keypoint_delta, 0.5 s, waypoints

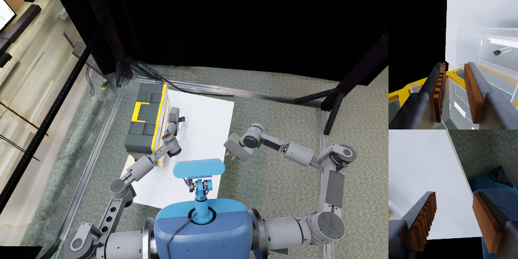R 182 1129 405, -28 96 -8, 77 17 -61, 30. L -116 1108 661, 7 60 80, -6 80 -60, 15. Camera 1284, -1 89 45, 100 1 0

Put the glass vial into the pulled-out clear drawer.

done
